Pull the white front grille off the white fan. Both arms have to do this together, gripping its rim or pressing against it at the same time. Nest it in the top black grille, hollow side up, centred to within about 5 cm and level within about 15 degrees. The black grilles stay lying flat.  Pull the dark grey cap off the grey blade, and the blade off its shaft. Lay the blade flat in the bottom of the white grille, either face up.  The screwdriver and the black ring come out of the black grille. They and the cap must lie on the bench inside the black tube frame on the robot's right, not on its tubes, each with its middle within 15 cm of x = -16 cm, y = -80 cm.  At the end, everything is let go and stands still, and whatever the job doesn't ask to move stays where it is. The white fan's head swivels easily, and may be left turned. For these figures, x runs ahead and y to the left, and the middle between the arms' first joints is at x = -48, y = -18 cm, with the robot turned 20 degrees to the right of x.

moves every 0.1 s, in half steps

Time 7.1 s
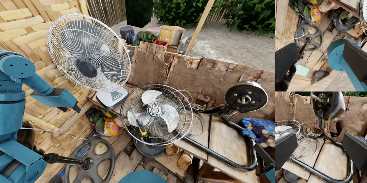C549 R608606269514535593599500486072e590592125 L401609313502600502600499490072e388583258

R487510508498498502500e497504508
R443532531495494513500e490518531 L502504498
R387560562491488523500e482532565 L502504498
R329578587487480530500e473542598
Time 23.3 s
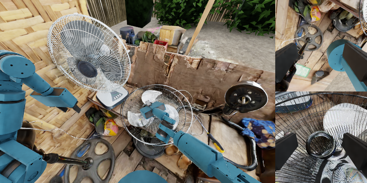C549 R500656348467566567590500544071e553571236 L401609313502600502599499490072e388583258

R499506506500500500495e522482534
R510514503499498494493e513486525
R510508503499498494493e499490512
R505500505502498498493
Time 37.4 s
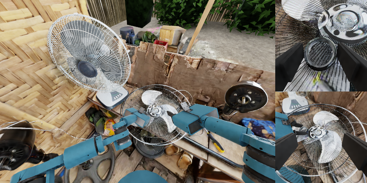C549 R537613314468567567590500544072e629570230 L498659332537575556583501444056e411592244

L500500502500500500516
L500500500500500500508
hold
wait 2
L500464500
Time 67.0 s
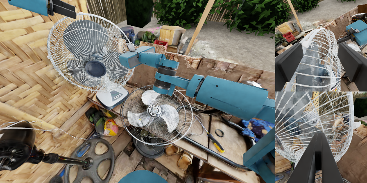C549 R475564374445527579582498558000e568545258 L430518376577549542538518409056e346512281

R502500504 L506498497498506502500
R502500504500502500500 L506498497498506502507
R504500503 L502500498497506504507
R502500504 L502498498498508504500e530500513
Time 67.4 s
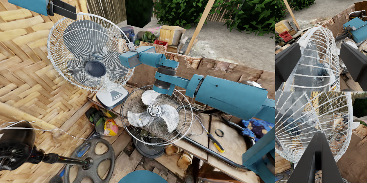C549 R476564375445527579582498557000e568545258 L431518376577552537533517407062e350511284

R502502504500502500500 L504498498498508504500e532504514
R502500504 L508498497498506504500
R502500502 L504498498498506504500
R502500504500502500500 L502498498497508504500
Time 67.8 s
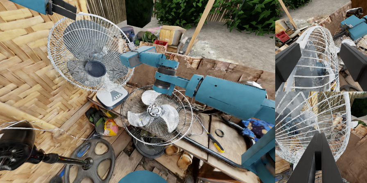C549 R476564376446527580583498556000e567545258 L431518375577555533528517405062e355510286

R502500504 L504498498497508504500e532490512
R502500502 L504496498498506502500e529500511
L504498498
hold
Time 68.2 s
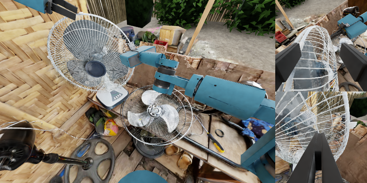C549 R476564376447527580583497556000e567545258 L432518375577557529524516404062e359509287

hold
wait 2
L497498506505486491495
L493496513510474483495
L485506512510472483493
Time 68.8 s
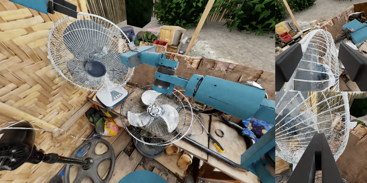C549 R476564376447527580583497556000e567545258 L432517376577549541537518409056e354518284

L489506509510470483493
L489506509512470482493e480590470
L491506509512472482493e493588473
L491502511510470481493
